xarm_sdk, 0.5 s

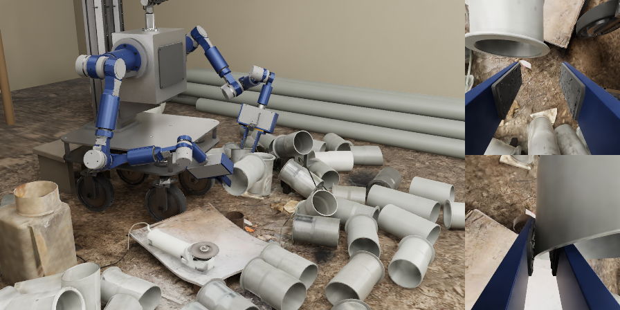R 391 -160 236, 26 64 -73, 95 -5 30, 12. L 411 39 317, -18 -37 -91, -98 8 17, 42. Camera 999 -1733 967, -33 88 -34, 94 35 0
right.set_servo_cartesian([391.1, -160.2, 235.8, 157.6, -38.1, 101.5])
right.set_gripper_position(114)
left.set_servo_cartesian([410.9, 39.2, 317.2, 169.6, -22.4, -90.5])
left.set_gripper_position(415)

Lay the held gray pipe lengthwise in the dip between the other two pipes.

right.set_servo_cartesian([492.0, -190.2, 249.9, 170.2, -50.9, 64.4])
right.set_gripper_position(0)
left.set_servo_cartesian([411.1, 39.2, 317.2, 169.5, -22.4, -90.4])
left.set_gripper_position(421)
